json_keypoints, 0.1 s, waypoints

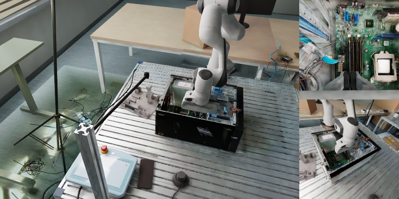R 474 282 55, 1 1 -100, 61 -79 0, 3. Camera 1258 901 988, -44 -62 -65, -82 58 0
{"arm": {"points": [473.4, 280.8, 174.9, 467.0, 291.0, 54.9, 481.2, 272.6, 54.9]}}

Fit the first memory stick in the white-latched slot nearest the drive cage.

{"arm": {"points": [474.8, 280.7, 174.1, 468.9, 290.1, 54.2, 481.1, 274.3, 54.0]}}
